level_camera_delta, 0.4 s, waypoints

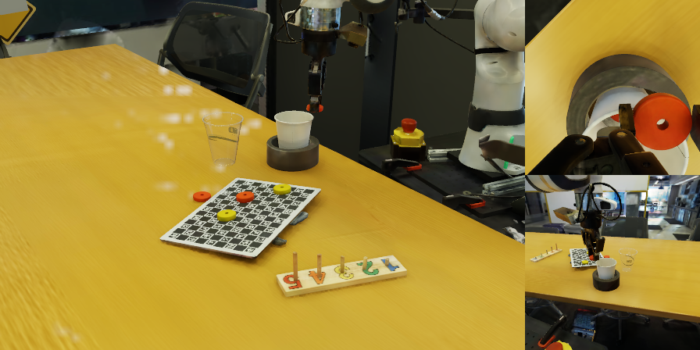R 118 469 1464, -2 100 -3, -17 -3 -99, 37. Camera 614, 0 40 92, 100 0 0

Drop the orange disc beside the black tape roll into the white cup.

R467506517503499497463
